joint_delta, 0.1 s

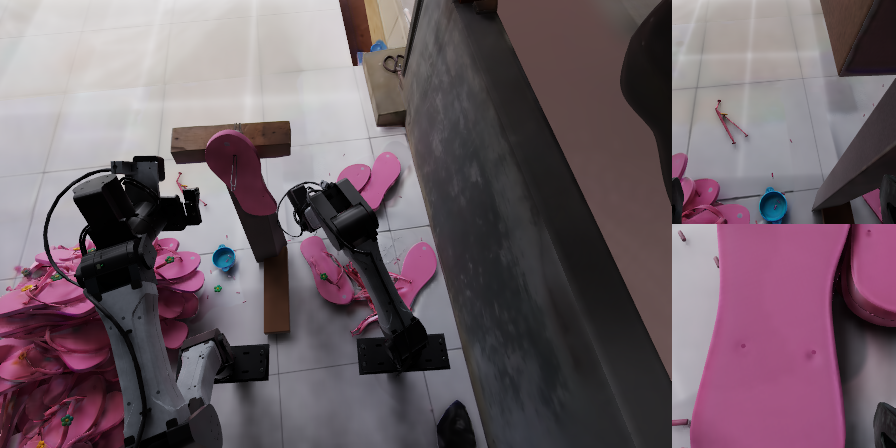R joints 29 146 79 4 36 48, 470 -64 62, 60 -35 -72, -48 -88 2, 98. L joints 18 52 65 -48 16 11, 277 251 494, 84 -1 -54, -2 -100 -1, 98. Camera -112 -48 1089, 46 -3 -89, -6 -100 0

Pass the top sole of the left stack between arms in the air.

R501511504510500501500
